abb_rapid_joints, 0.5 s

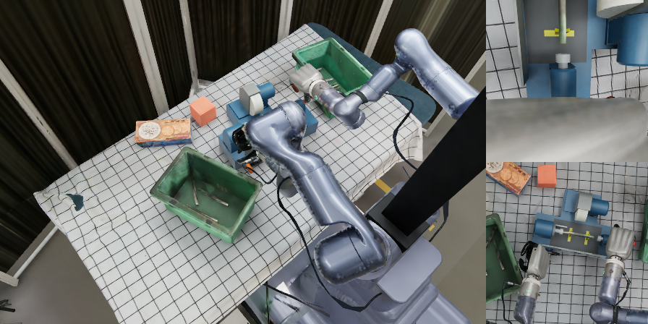R joints 80 -81 26 -100 22 92 -78, 490 -191 176, 14 3 -99, 97 -18 14, 35, tips -13 92 121, -28 121 144, -27 72 89, -41 85 76, -54 84 63. L joints -111 -77 16 -117 -7 70 74, 435 123 165, 17 49 -86, 74 -64 -21, 34, tips 2 97 116, 18 127 137, 22 85 85, 38 88 75, 62 88 84. Camera -26 490 1081, 41 -34 -85, -63 -77 0
T_ROB_R: MoveAbsJ [79.5,-80.7,26.2,-100.4,22.0,91.6,-78.2], vmax, fine, tool0;
T_ROB_R: g_MoveTo 34.5;
T_ROB_R: Set_thumb [-13.3,92.2,120.9];
T_ROB_R: Set_index [-28.4,121.2,144.1];
T_ROB_R: Set_middle [-27.2,71.7,88.6];
T_ROB_R: Set_ring [-41.1,84.5,76.3];
T_ROB_R: Set_little [-54.3,83.9,62.7];
T_ROB_L: MoveAbsJ [-110.7,-77.4,16.4,-116.8,-6.6,69.6,73.6], vmax, fine, tool0;
T_ROB_L: g_MoveTo 33.6;
T_ROB_L: Set_thumb [1.6,96.6,116.2];
T_ROB_L: Set_index [18.1,126.7,136.8];
T_ROB_L: Set_middle [22.0,85.1,84.8];
T_ROB_L: Set_ring [37.6,88.2,75.0];
T_ROB_L: Set_little [62.1,88.0,84.3];

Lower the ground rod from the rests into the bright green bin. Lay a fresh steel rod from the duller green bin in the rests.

T_ROB_R: MoveAbsJ [87.7,-93.5,27.4,-87.0,20.2,93.5,-75.4], vmax, fine, tool0;
T_ROB_R: g_MoveTo 31.3;
T_ROB_R: Set_thumb [-13.3,92.3,120.8];
T_ROB_R: Set_index [-28.4,121.1,144.0];
T_ROB_R: Set_ring [-41.0,84.5,76.3];
T_ROB_R: Set_little [-54.3,83.9,62.8];
T_ROB_L: MoveAbsJ [-105.1,-73.6,11.5,-114.4,-13.6,71.2,64.1], vmax, fine, tool0;
T_ROB_L: g_MoveTo 33.5;
T_ROB_L: Set_thumb [1.4,97.2,115.4];
T_ROB_L: Set_index [18.0,125.8,136.6];
T_ROB_L: Set_middle [21.9,85.1,84.8];
T_ROB_L: Set_ring [37.6,88.2,74.9];
T_ROB_L: Set_little [62.1,88.0,84.4];
